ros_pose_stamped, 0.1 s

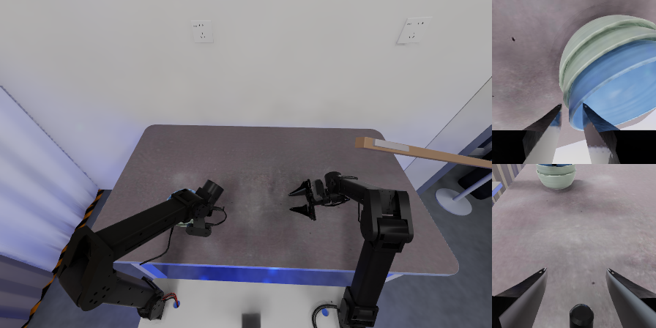R 367 -153 73, 3 90 -43, 100 -4 -1, 62. L 321 207 100, 51 25 -82, -4 96 27, 21. Camera -63 8 800, 65 3 -76, 5 -100 0
right_pose: {position: {x: 0.3673, y: -0.1535, z: 0.0726}, orientation: {x: -0.611, y: -0.585, z: -0.381, w: 0.374}}
right_gripper: {position: 0.0621}
left_pose: {position: {x: 0.3206, y: 0.2065, z: 0.0996}, orientation: {x: 0.018, y: 0.954, z: 0.137, w: 0.265}}
left_gripper: {position: 0.0211}

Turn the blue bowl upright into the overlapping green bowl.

right_pose: {position: {x: 0.3673, y: -0.1534, z: 0.0729}, orientation: {x: -0.611, y: -0.584, z: -0.381, w: 0.374}}
right_gripper: {position: 0.0607}
left_pose: {position: {x: 0.3197, y: 0.2060, z: 0.1090}, orientation: {x: 0.018, y: 0.956, z: 0.135, w: 0.261}}
left_gripper: {position: 0.0305}
